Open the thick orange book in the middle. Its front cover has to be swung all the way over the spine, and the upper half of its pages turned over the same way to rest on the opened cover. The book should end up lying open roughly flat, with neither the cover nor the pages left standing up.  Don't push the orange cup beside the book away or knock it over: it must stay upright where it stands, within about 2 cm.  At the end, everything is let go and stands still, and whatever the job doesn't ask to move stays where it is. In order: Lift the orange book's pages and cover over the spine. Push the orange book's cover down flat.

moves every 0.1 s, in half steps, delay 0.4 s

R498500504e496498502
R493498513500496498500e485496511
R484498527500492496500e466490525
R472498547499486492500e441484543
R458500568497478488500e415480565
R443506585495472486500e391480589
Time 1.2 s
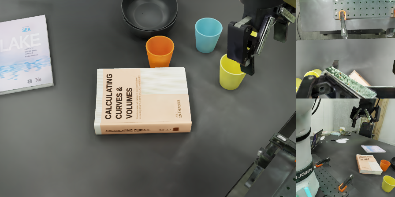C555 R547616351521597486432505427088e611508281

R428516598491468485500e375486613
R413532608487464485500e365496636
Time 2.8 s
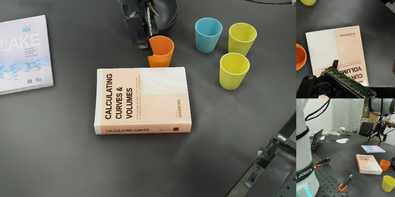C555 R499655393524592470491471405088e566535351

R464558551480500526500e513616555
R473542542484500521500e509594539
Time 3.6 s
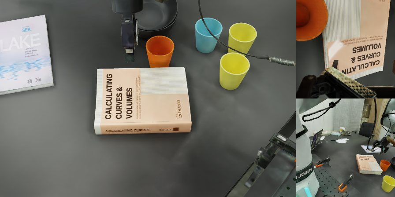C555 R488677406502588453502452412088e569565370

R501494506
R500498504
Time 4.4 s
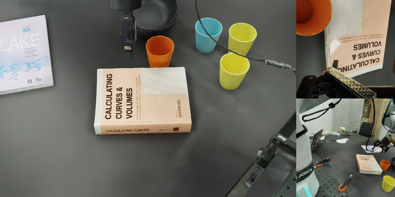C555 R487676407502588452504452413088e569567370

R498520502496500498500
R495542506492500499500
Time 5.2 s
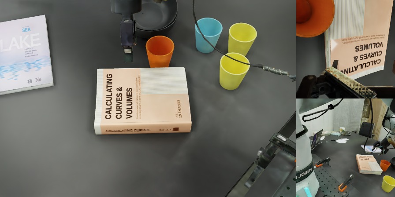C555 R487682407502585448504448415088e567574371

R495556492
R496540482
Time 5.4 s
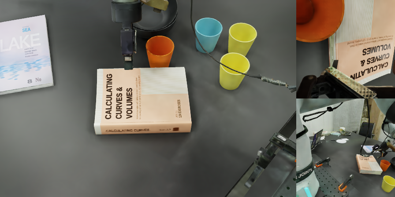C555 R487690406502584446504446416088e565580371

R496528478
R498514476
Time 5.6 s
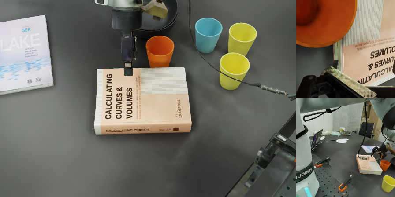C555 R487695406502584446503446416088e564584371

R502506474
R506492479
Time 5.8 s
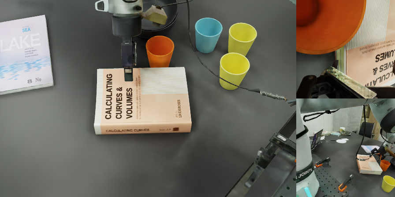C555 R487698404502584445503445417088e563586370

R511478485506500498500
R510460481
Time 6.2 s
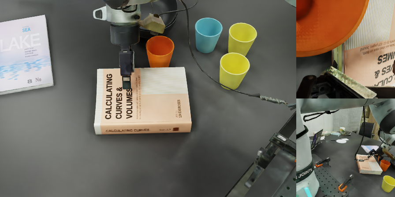C555 R485701402502584446505446416088e563586370

R514410447
R514396427
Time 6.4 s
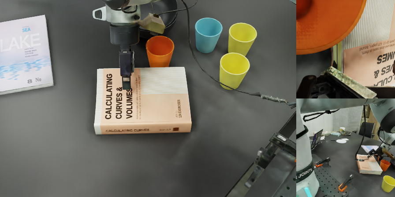C555 R485700402502584446506446416088e564585371

R514388408
R517382392
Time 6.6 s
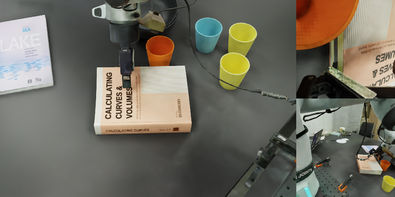C555 R485697401502585447506447415088e565581371

R518380380
R519412398498506496500
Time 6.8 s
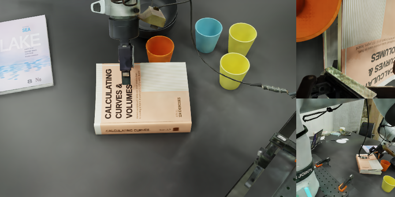C555 R485691400502585447506447415088e567576371

R522444422500506496500
R521474444498506496500
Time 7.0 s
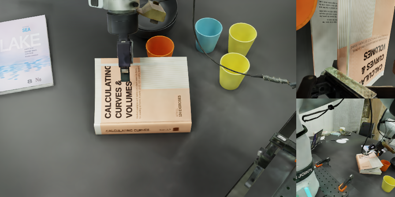C555 R485683395502585448506448415088e570569371

R520492454498506496500
R519500460496506496500
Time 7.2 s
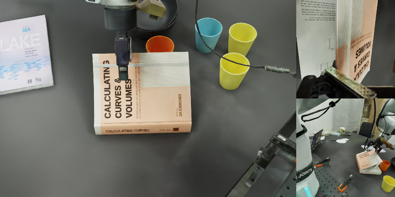C555 R485675390503585448507448415088e572562370

R519500462496506496500
R519500464496504496500
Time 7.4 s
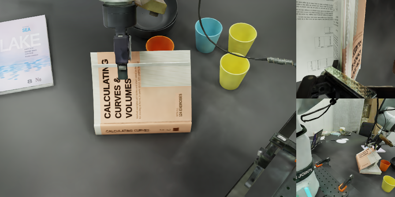C555 R485672388503586449507449414088e573558369

R519500468496502494500
R520502474498500494500
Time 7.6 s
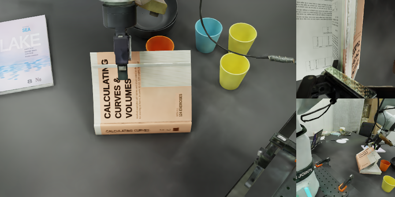C555 R485672387502586449506449414088e574556368

R515504483
R511506489
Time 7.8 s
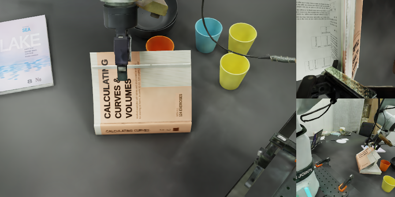C555 R485671386500586448505448415088e575555368

R510506495
R506508498
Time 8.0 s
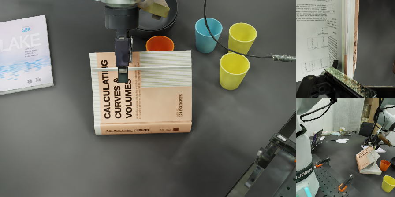C555 R486671384501585448504448415088e575554368

R506508499
R504506500
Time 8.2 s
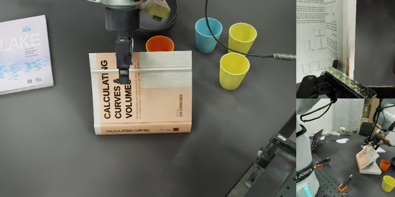C555 R487671383501585448504448415088e575553367

R502506500
R502506500
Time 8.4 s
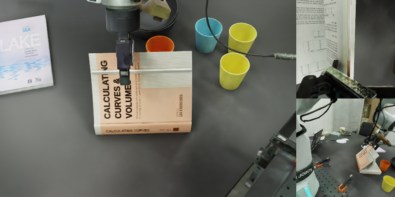C555 R487671383502585448504448415088e575553367

R502506500
R502506500
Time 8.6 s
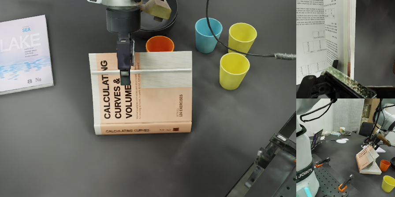C555 R487671383502585448503448415088e575553367

R502506500
R502506500
R502506500
R502506500
R502506500
R502496498508498499486
R504486498518498500486
R503474488532496499474
R504464480542496498483
R505458465550494498470
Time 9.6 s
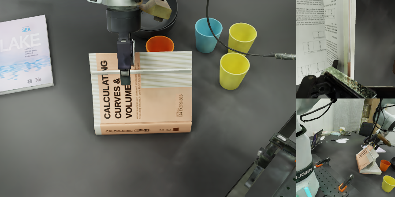C555 R487671383501585448503448415086e576552367

R504454455554494499478
R505458443556494499483
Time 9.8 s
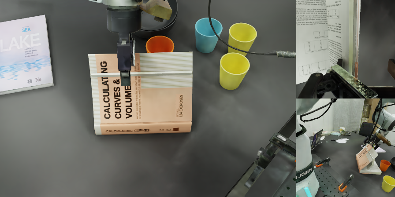C555 R487670383500588452503452412075e576549365

R507462435556494499493
R506476429558494499495
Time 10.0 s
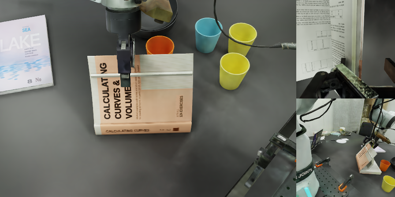C555 R487668381501592462503462408057e576542361

R504488427560494499500
R502502432560496499500
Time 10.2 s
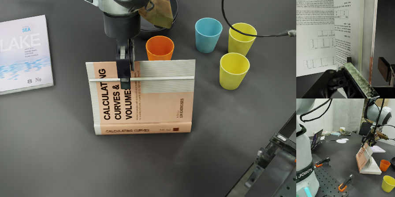C555 R487665377502597474503474404045e576535355

R497510438560496501500
R490516449558494501508
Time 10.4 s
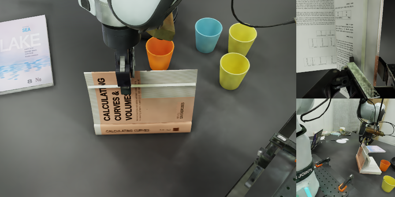C555 R488663371502599487503486401041e575528348

R486522455556494501508
R481532461550496504513
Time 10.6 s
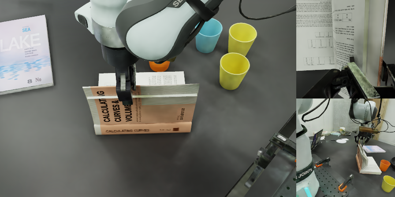C555 R490664365505600501503501400039e572523340

R471536466549496504507
R462540473545496504511
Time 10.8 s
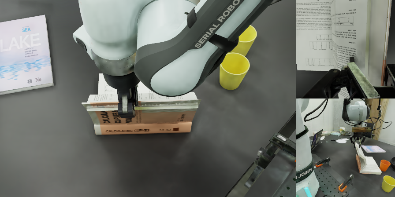C555 R491666359506598517503517401042e569520334

R452542480545494504506
R445546487541494505510
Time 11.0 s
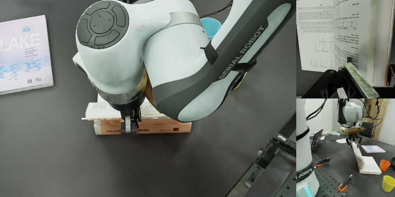C555 R494669355507595530503530405049e565519329

R441550489537494505506
R437552493532494503505
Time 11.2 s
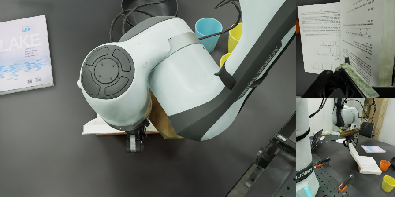C555 R496672351508591540503540408055e561520327

R433554496530494503500
R434556498526494504500
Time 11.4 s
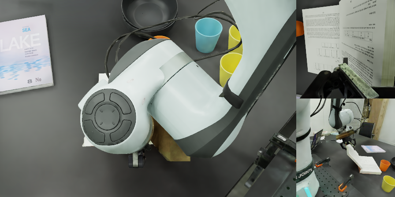C555 R497675349509586550503549413061e557521325

R432556502524494504500
R432556504520494504500
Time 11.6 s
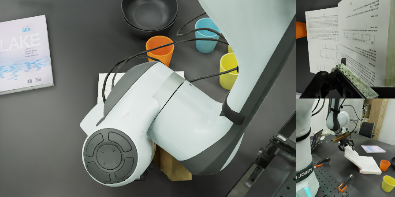C555 R498678347509582556503556417066e552524325

R432554508518494504500
R431552512514492505500
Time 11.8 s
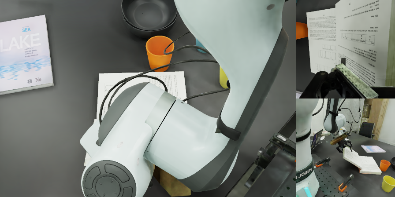C555 R498681345510579561503561421066e548527325

R431550514512492505500
R431546516511492507500
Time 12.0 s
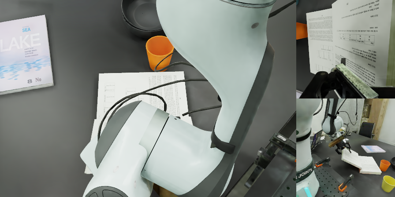C555 R498685343511576564503564423066e544531325

R431544518511492507500
R431536516511492507509
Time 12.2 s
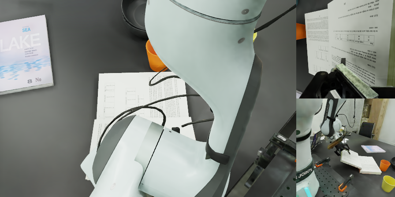C555 R498688342511574566503566425066e540534325

R433530514510492505509
R434520500508492505513
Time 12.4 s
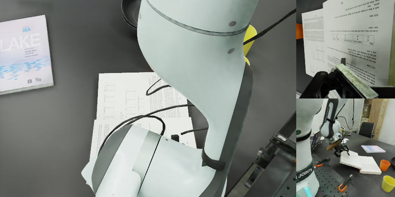C555 R498692341511574566503566425066e538537325

R434512481507492507506
R434506459507492507510
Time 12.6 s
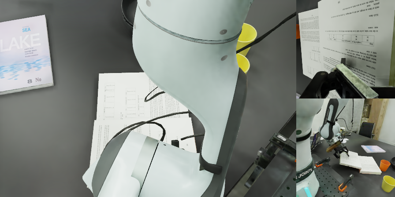C555 R498694341511574567503567426069e536539326

R437502439505490508505
R438490431504492506505
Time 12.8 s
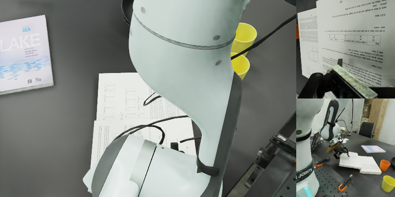C555 R498696341512573568503568426077e535541326

R444476430502494506500
R445444444502494506500
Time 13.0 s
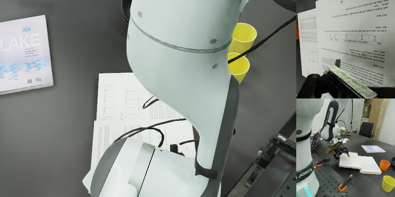C555 R498696340511572568503568427083e535541325

R448416456502494506500
R451384472501492506500
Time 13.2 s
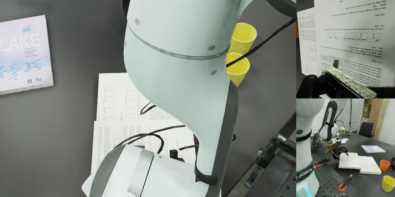C555 R497695336510572569503569428087e534541324

R454360480500492504500
R459388487500490504500
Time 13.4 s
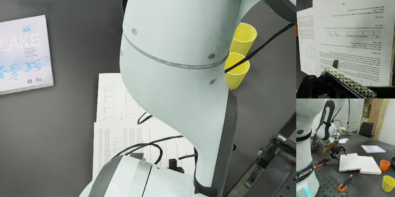C555 R497694332511571569503569428088e534540322

R461424491500490504500
R463462489498490502500
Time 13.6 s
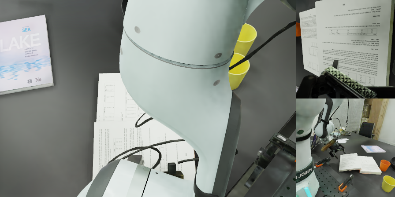C555 R496688330511571569502570428088e536536320

R463488485496490500500
R456498482494492501500
